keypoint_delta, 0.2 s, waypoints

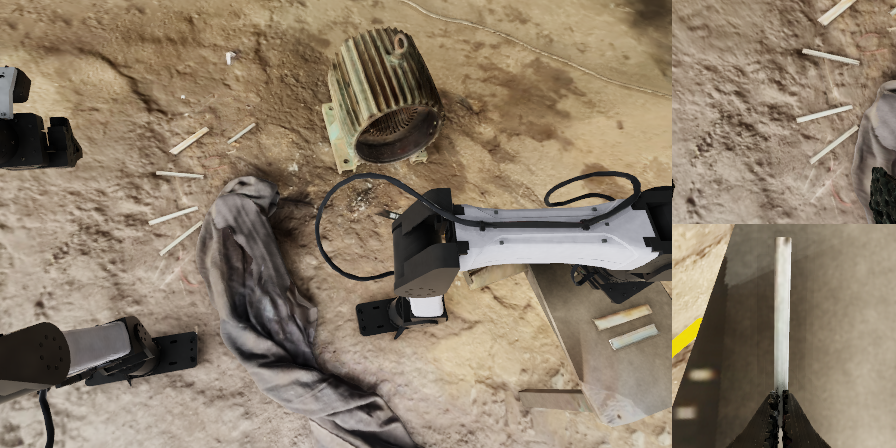R 466 504 180, 40 89 24, 54 -1 -84, 5. L -391 458 310, -9 89 45, 99 1 17, 94. Camera 778, 9 90 42, 100 -10 0

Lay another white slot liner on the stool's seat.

R515492483518498482507497487 L500500500
